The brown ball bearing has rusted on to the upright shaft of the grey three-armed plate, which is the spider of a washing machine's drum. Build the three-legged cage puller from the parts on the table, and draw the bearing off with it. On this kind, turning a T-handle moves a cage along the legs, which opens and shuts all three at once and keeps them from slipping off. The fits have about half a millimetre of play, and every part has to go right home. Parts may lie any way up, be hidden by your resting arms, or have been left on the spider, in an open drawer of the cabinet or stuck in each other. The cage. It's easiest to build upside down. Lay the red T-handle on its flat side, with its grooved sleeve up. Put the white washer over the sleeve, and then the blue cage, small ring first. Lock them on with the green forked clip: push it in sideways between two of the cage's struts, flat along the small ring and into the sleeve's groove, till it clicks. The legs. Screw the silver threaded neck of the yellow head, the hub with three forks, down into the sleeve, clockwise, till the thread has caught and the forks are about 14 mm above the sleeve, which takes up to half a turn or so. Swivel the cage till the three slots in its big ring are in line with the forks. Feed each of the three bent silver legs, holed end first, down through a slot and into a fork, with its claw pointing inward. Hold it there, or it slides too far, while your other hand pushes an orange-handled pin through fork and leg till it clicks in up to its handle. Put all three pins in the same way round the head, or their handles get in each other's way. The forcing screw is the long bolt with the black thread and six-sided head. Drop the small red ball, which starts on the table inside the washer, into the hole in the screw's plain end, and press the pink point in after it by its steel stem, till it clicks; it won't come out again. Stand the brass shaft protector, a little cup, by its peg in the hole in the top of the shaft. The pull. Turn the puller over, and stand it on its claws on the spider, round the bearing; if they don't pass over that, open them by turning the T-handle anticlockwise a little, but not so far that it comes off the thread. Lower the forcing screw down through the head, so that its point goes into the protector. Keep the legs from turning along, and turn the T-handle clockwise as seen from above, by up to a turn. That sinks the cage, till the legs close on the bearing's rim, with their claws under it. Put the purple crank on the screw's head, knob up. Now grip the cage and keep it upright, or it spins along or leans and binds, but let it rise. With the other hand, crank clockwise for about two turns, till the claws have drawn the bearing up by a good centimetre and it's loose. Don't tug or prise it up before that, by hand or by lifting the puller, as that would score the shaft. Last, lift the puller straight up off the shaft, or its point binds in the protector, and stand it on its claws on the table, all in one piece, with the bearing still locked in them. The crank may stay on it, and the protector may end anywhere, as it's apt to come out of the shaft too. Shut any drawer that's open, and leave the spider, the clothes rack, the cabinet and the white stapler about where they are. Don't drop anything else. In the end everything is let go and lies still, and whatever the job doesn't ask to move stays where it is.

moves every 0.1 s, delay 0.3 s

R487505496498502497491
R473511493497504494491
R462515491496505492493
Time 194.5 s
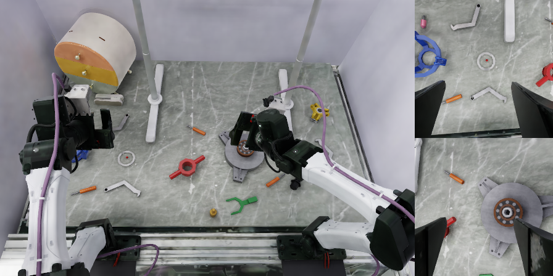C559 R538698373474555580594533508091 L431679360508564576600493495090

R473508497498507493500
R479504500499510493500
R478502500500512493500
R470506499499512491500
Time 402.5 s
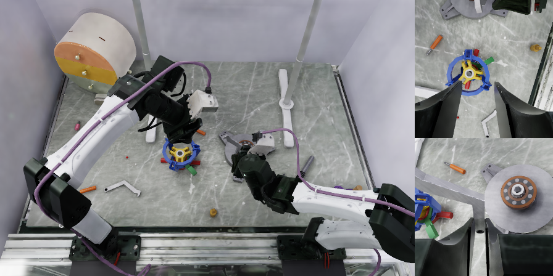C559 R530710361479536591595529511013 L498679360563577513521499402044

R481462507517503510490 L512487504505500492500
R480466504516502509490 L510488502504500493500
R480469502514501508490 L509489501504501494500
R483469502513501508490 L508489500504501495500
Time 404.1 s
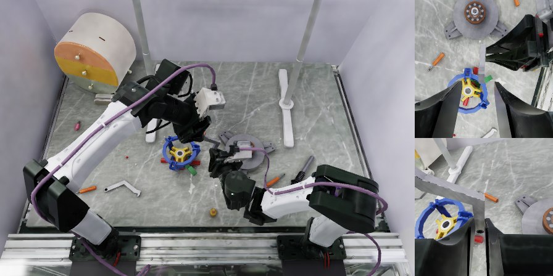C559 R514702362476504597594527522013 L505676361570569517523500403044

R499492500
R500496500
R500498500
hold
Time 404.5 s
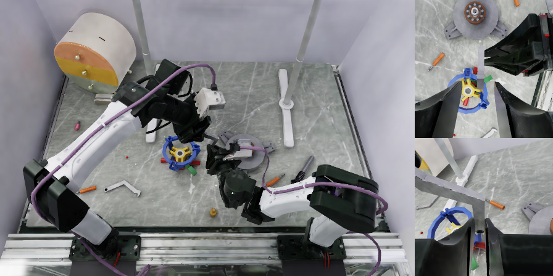C559 R512698363477500597592531522013 L505676361570569517523500403044

hold
L504506499
L508511499500499500500
L508511499
L509514503
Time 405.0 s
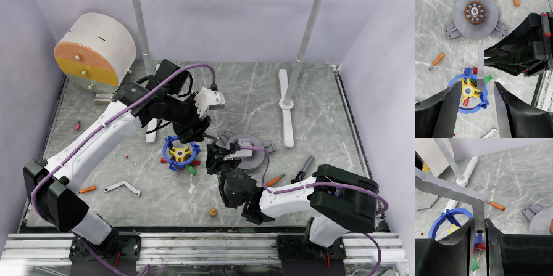C559 R512697363477499597592531522013 L505676361570569517523500403044

L507514506
L507515508501497500500
L506516508501497501500
L505517508501497502500
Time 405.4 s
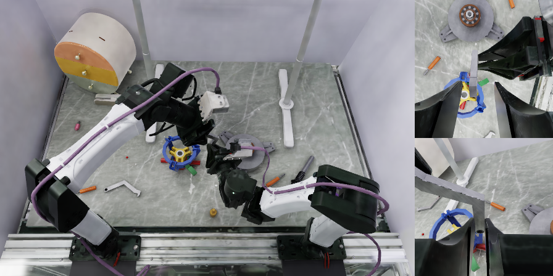C559 R512697363477499597592531522013 L508678359571569515521499402044

L506516509501497502500
L506517508501497502500
L505518508500497502500
L503516508500497502500
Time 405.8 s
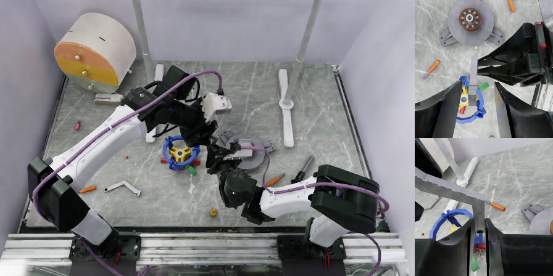C559 R512697363477499597592531522013 L510679359572568516521500402044

L501513507500497502500
L500511507501497502500
L499510506501498502500
L499510505501498502500
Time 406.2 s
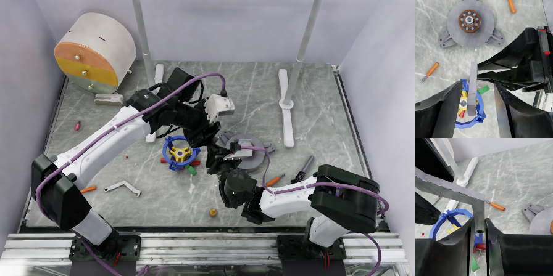C559 R512697363477499597592531522013 L512681360572568516522500402044

L499511505500498502476
L499510504500498502476
L499507504500498501483
L499503502
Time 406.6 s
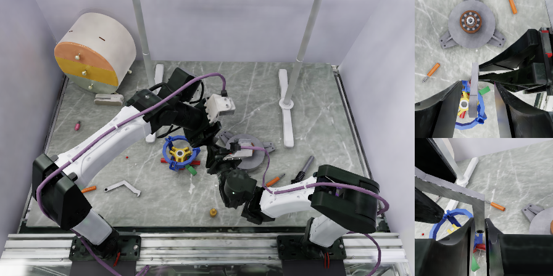C559 R512697363477499597592531522013 L512682360572568516522500402041

hold
L500498501
L500498500
L499498500500500500479
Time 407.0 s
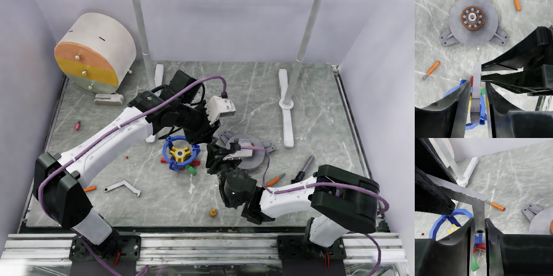C559 R512697363477499597592531522013 L511684361570569517524500403021

L499498500500500500479
L499498499500500500488
L499498500500500500492
L499498500500500500492
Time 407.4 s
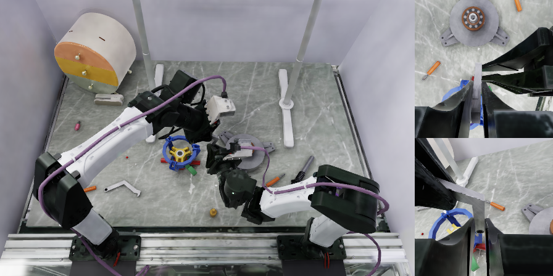C559 R512697363477499597592531522013 L512684361570569517524500403010

L499498500500500500492
hold
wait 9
R500500500500500500514
R500501500500500500514
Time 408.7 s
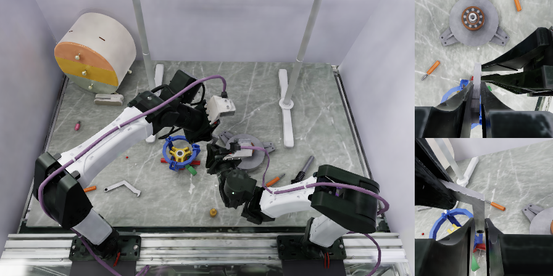C559 R512697363477499597592531522013 L511684361570569517524500403009

R500501500500500500513
hold
hold
hold
